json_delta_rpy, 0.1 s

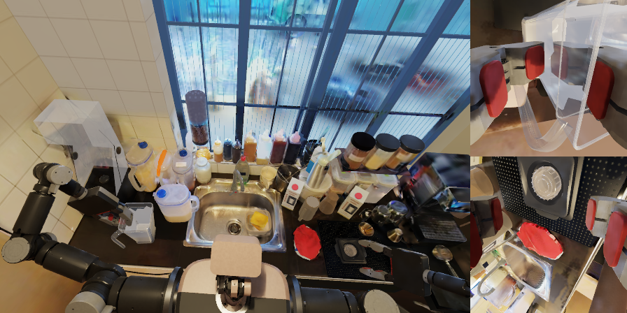R 269 -600 115, 49 37 -79, -85 0 -53, 106. L 312 493 217, 2 -35 -94, 10 -93 35, 12. Camera -116 4 1222, 65 2 -76, 6 -100 2

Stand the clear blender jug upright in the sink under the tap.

{"left": {"position": {"x": 0.2, "y": -10.9, "z": 1.4}, "rotation": {"roll": 0.6, "pitch": 0.2, "yaw": 0.6}}}
